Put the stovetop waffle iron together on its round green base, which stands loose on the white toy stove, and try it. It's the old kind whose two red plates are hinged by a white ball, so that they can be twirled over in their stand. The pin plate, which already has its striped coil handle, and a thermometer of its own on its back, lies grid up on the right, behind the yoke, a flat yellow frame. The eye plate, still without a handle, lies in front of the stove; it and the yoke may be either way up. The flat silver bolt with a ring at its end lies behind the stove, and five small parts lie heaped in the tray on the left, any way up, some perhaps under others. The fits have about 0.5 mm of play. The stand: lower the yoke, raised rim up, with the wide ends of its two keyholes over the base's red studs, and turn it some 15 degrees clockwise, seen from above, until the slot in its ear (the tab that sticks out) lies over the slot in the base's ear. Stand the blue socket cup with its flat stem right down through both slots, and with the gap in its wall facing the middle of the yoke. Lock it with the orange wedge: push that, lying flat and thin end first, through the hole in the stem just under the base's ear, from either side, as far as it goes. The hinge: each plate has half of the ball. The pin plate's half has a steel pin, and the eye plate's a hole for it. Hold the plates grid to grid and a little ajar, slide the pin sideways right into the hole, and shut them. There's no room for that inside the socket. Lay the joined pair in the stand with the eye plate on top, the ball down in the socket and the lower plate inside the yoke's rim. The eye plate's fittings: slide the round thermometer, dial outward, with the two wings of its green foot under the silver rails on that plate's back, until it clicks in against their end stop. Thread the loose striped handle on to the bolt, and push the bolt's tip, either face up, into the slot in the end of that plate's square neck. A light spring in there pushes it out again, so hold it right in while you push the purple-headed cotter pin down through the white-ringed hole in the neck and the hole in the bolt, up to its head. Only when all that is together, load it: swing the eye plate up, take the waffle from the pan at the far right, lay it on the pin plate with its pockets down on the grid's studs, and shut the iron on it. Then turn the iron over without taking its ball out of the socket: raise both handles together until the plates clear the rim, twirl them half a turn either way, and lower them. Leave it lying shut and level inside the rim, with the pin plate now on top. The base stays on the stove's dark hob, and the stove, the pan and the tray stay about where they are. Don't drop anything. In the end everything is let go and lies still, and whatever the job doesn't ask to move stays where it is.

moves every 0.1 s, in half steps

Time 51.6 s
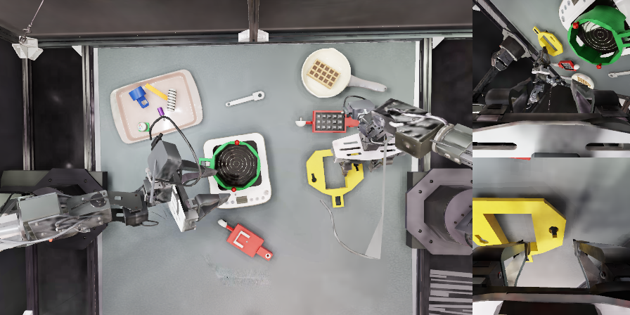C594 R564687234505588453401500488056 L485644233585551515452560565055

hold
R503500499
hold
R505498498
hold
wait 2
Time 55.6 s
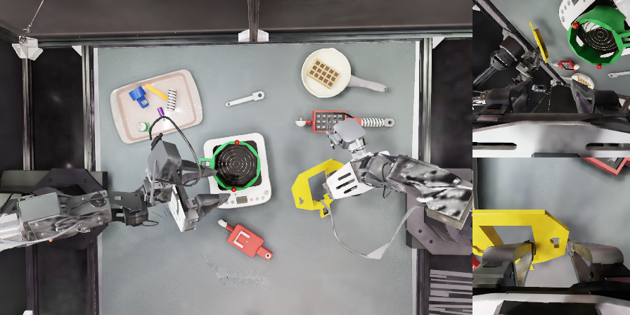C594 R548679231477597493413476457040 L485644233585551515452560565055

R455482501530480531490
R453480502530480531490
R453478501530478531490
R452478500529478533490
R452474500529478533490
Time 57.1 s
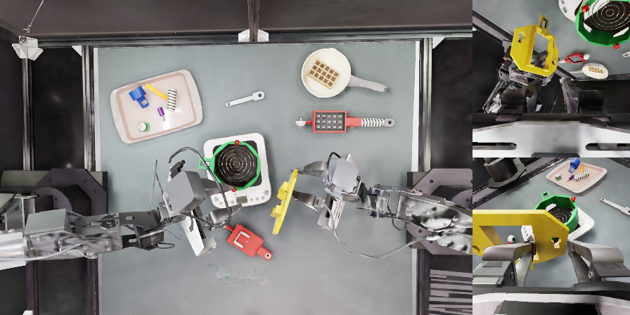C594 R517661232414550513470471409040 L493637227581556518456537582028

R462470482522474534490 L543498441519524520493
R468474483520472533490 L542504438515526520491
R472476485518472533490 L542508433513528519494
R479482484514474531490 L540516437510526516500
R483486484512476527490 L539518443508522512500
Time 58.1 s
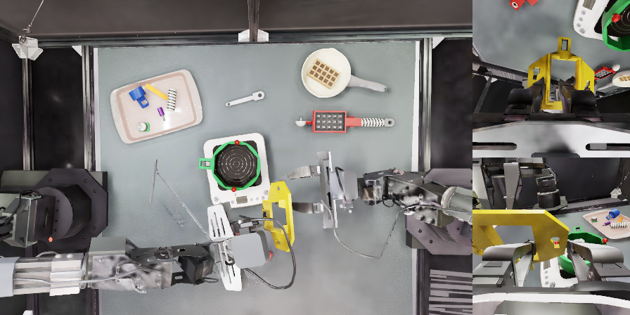C594 R509656227402515490508484402040 L506647208570572507475515596018

R498498499500490513490 L526500497
R499496497501490512490 L523498497
R496494498501492512490 L521492498
R490488502501490518490 L515488500
R488484503498486523490 L512484499
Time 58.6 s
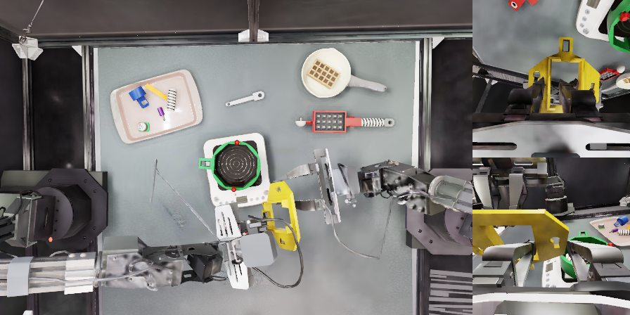C594 R509656227402506482516485403040 L508649208569572506476515596018

R487482505497484525490 L511482501
R491484505499490517490 L509482500
R495488502500496509490 L509482500
R496490500 L510482502
R494492499 L508486502
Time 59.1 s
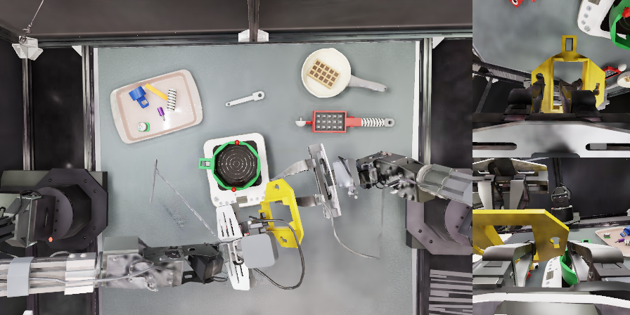C594 R508655227403499478522485404040 L509648208570571506476515596018

R495494497 L504490502
R496492498 L502494501
R497494501 L500494500
R498494499 L501494503
L500494500
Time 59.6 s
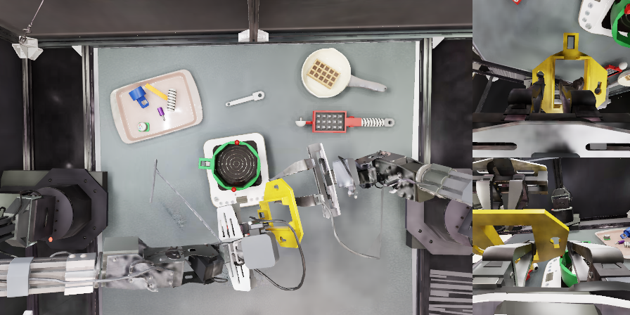C594 R507654228403498478522485404040 L509647208571570506477515596018

L500496500
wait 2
L507502503501502498500
L512506508
L516510509501504498500
L510514507
L509518504
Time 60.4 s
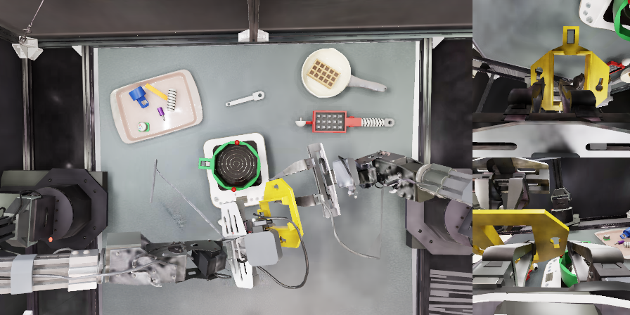C594 R507654228403497478522485404040 L511647209573569505478516596018

L511520501
L513524501
L513524501
L507520503
L504516502
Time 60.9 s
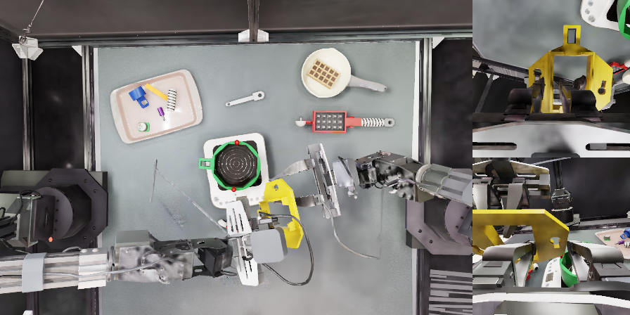C594 R507654228403497478523486404040 L513649209573569505478516596018

L503510499501500503482
L500512500501500503482
L500514500501502503494
L500514500
L500514500
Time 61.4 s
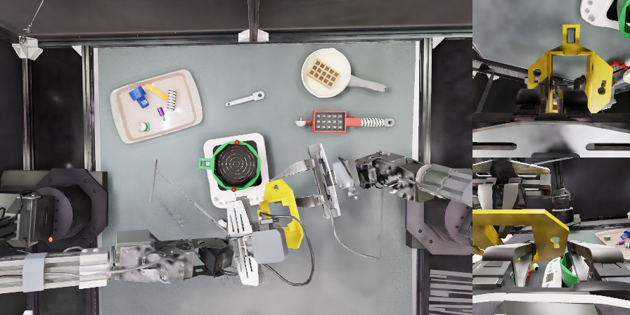C594 R507654227403497477523486404040 L514649209573569505479516597004

L500510500
L499510502
L500510500
L499510502
L498510499
L500510500
L499510502
L499510502
L499510502
L499510502
L498510499
L499510502
L499510502
L499510502
L498510499
L499510502
R499500502500500500515 L499510502
R501498498500500500515 L499510502
R500498500500500500513 L499510502
R502502496
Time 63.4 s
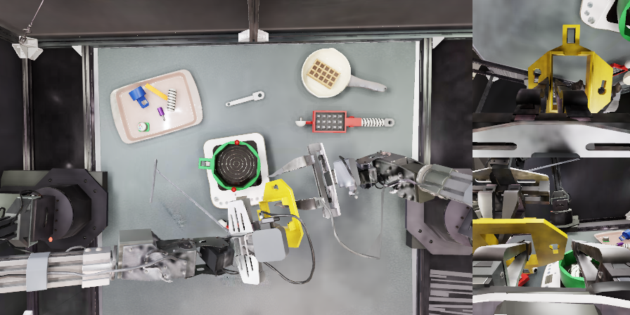C594 R507653228402497478522486403053 L514650209572569505479516596004

R503504495
R500506496
R523504502
R545504508
R557504524506506496500
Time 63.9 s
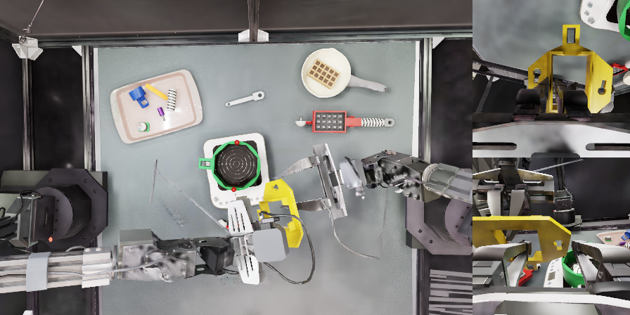C594 R511653228403497477524487404053 L514650209572569505479515597004

R558510538510512492500
R534510545518516484500
R517514554523522480500
R504510559526526477500
R502508563524528476500
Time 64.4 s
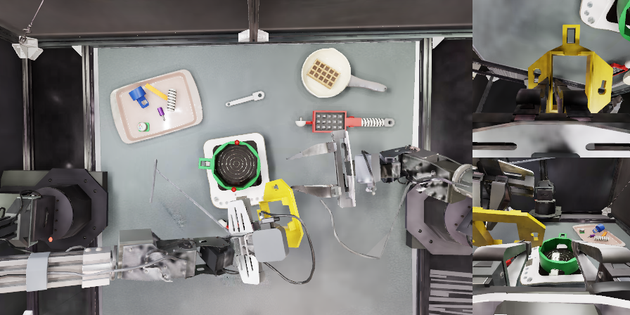C594 R516653239401510492509500400053 L514650209572569505479515597004

R501498564524530476500 L499488513504496506496
R500490566524530476500 L497478525507494514496
R503482561521530474500 L497480545508490526496
R507478561518530475500 L495486555509490533496
R517472554513532473500 L488502554506492540497
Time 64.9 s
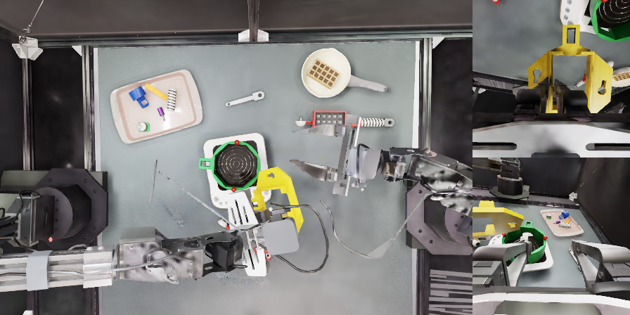C594 R518650253406528518487517402053 L512649217558580512473505596004

R521464549510532474500 L484508550502492543497
R533462533504532471500 L478510543500494544497
R543460522499532469500 L473508538498498543497
R554462498492526470500 L471506533496500542497
R559464481486522469500 L470504528495500540497
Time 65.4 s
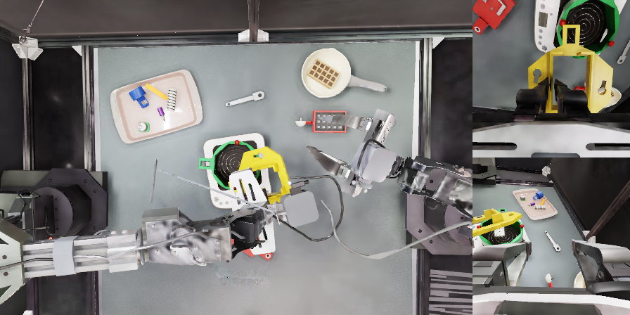C594 R528641258421547539469523408053 L506652226528595513471495596004

R541476479488514479500 L481500518495500526497
R539484467482508481500 L482500511494500523496
R544486457481504478500 L479500512493502525496
R544484452481502478500 L477498511493502525497
R545486446481500478500 L477498511491502524497
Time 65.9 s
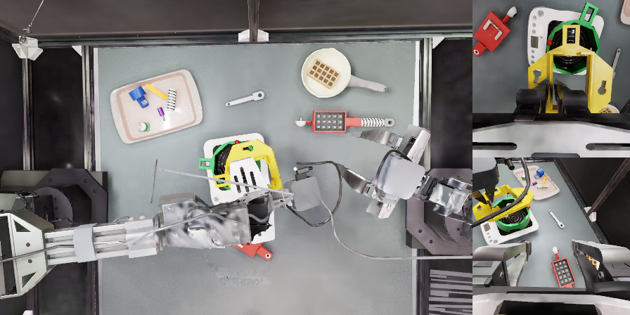C594 R539637249431563536466516407053 L500653229507599508474494596004

R547490442481496478500 L476498509490504526497
R548490439481494478500 L474500508488504525497
R551494438481490478500 L474498508488504525496
R549496437483488479500 L474500508486504525497
R549498437482488481500 L473502505486506525496
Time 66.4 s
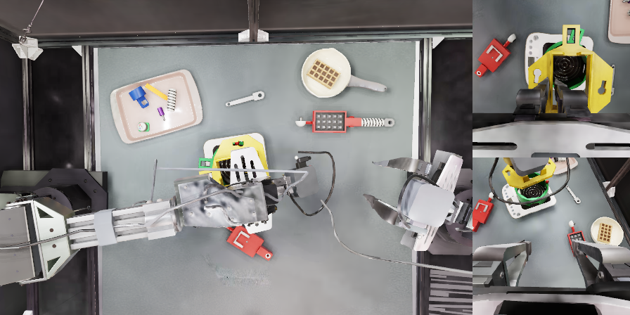C594 R551635235440577523473507404053 L494654232487599499479498598004

R546506440484486482500 L481512502489504519496
R541510449487486481500 L488518503493502515496
R535516457489488482500 L491520500495502511496
R529516465491490485500 L494518499497502507496
R518512475494492489500 L496510498496500505496
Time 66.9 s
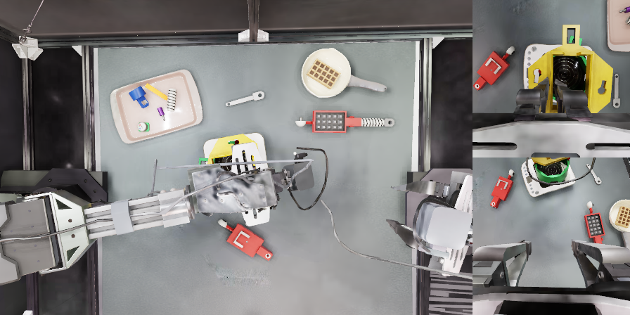C594 R560636225446583511481500402053 L492659232477597495482501598004

R510512487497494492500 L498512499
R502512496499496493500 L498516499
R500512500499498493500 L498518499
R499512502501500494500 L496520498
R501514503502500492500 L495520496
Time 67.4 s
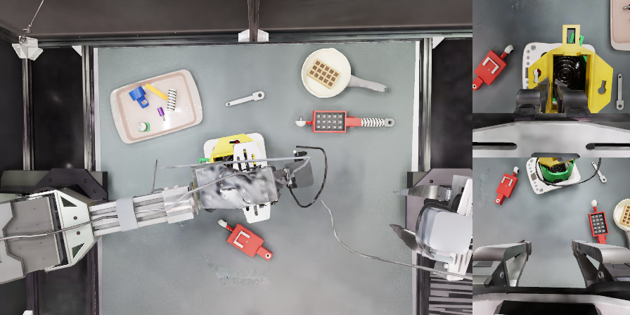C594 R561636223446584509483500401053 L492662232477597494482501598004

R501512503501500494500 L495520496
R499510502499500493500 L495518497
R499508502 L495514497
R499504502 L497508497
L497504497
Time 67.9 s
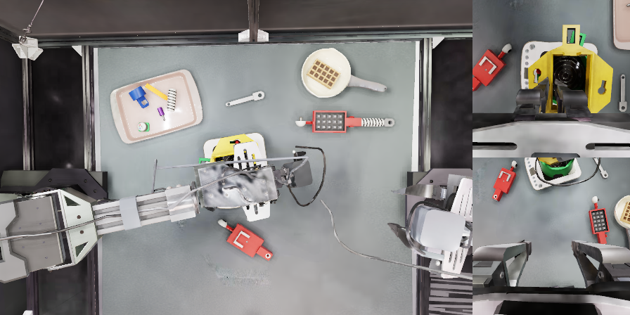C594 R561638223449585508484500401053 L492665232477597494482501598004

L495502497
L495500497
L495500496
L497498497
L497498497
hold
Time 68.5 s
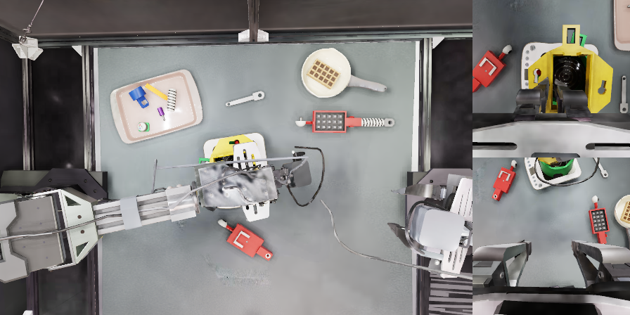C594 R561638223449586508483500401053 L492665232476597494482502598004

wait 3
L502496501
hold
L503504499
L503510499
L503514499
L503518499501498498496
L502516501
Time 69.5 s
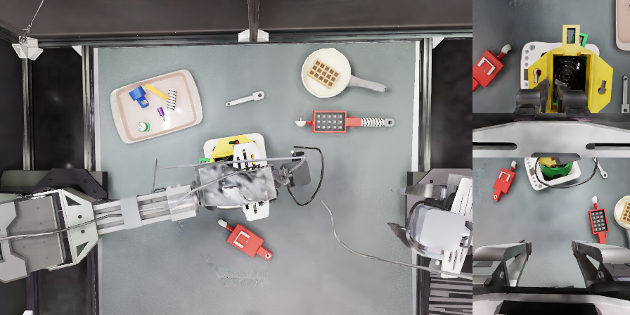C594 R561638223449585509483500401053 L492667232477597494481502598004

L503512499
L503506499
L500506500
L500506500
L502506501
L501506498
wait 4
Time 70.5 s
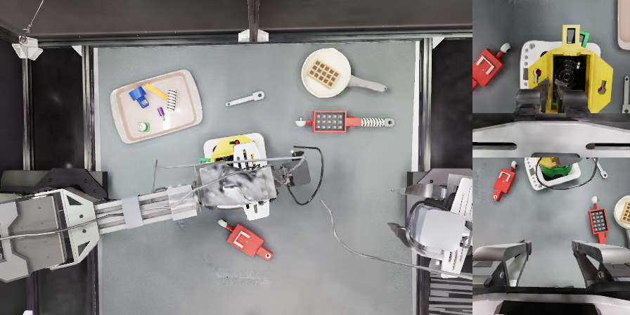C594 R561638223449585509483500401053 L492668232477597494481502598004

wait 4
L497504501497498501496
L498508499
L497510501
L498510504
L498510504
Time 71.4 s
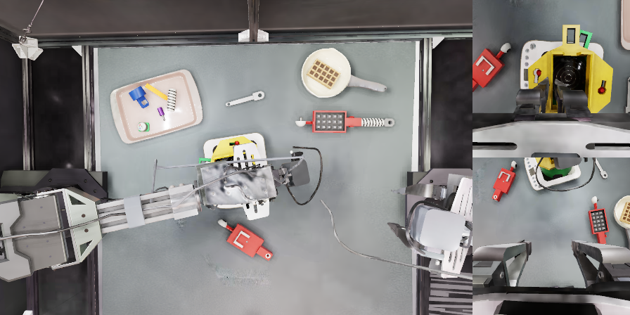C594 R561638223449585509483500401053 L492669232477597493480503598004

L500512504
L500514504
L500514500
L500514500
L498510499
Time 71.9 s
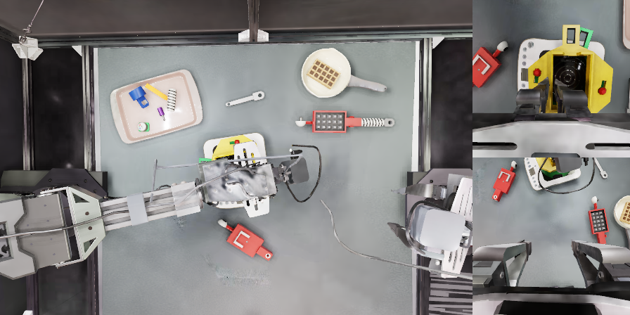C594 R561638224449585509483500401053 L492672232477597493480503598004

L500506500
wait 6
L500500500
hold
hold
hold
L498500499500506500496
L496500498500512500496
L496498498500516500496
